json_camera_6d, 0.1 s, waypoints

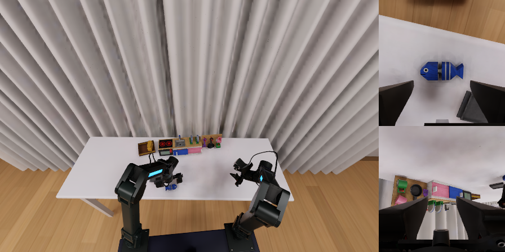R 268 278 927, -54 7 84, -69 52 -49, 42. L -121 369 972, 3 66 75, -98 17 -12, 82. Camera 1016, 0 -68 -73
{"right": {"position": [0.268, 0.278, 0.927], "rotation": [0.470, 0.849, 0.240, -0.694, 0.524, -0.493], "gripper": 0.042}, "left": {"position": [-0.121, 0.369, 0.972], "rotation": [0.205, 0.734, -0.647, -0.978, 0.171, -0.115], "gripper": 0.082}}

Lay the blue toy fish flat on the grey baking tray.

{"right": {"position": [0.281, 0.272, 0.922], "rotation": [0.465, 0.855, 0.229, -0.713, 0.515, -0.475], "gripper": 0.043}, "left": {"position": [-0.119, 0.375, 0.973], "rotation": [0.205, 0.730, -0.652, -0.979, 0.160, -0.129], "gripper": 0.083}}
